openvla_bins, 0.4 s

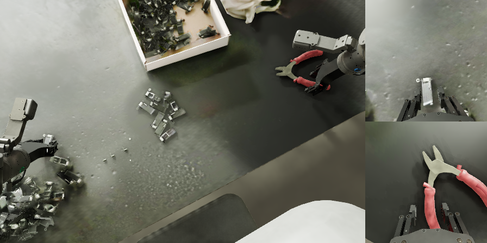R 355 -108 946, -23 23 95, 38 -87 30, 44. L -353 57 894, 7 -18 98, 99 13 -4, 29. Camera 885, 0 -33 -95

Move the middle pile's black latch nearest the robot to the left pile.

122 110 69 129 128 128 157 166 110 87 120 132 156 106
